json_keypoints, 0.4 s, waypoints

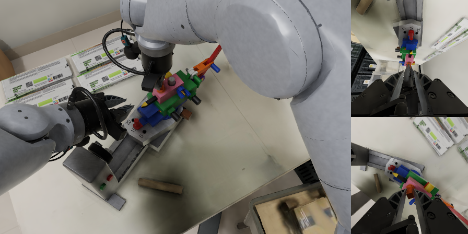R 495 -131 192, 1 -1 -100, 72 -69 1, 15. L 458 -38 241, 27 -76 -59, 94 34 0, 23. Camera 117 23 809, 41 -21 -89, -47 -89 0
{"right": {"points": [494.2, -130.4, 311.6, 482.2, -119.1, 191.5, 507.5, -143.5, 191.8]}, "left": {"points": [424.9, 53.0, 311.8, 477.9, -30.5, 240.5, 437.7, -45.1, 240.6]}}

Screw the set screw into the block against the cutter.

{"right": {"points": [493.6, -130.4, 310.9, 485.2, -126.8, 190.8, 503.2, -135.7, 191.0]}, "left": {"points": [424.0, 52.8, 310.8, 477.6, -30.2, 239.4, 437.0, -45.4, 239.8]}}
